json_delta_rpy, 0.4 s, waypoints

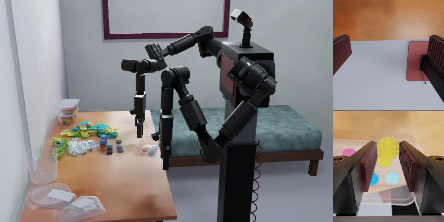R 463 -12 77, 2 -1 -100, -24 -97 0, 27. L 383 458 146, 4 -1 -100, 0 -100 1, 86. Camera 514 1776 855, -10 -93 -34, -99 11 0

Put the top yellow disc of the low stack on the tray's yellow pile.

{"right": {"position": {"x": -26.6, "y": 11.8, "z": 1.0}, "rotation": {"roll": 0.6, "pitch": 0.0, "yaw": -1.0}, "grip": 0.31}, "left": {"position": {"x": 0.0, "y": 0.1, "z": -0.2}, "rotation": {"roll": 0.0, "pitch": 0.1, "yaw": 0.0}}}
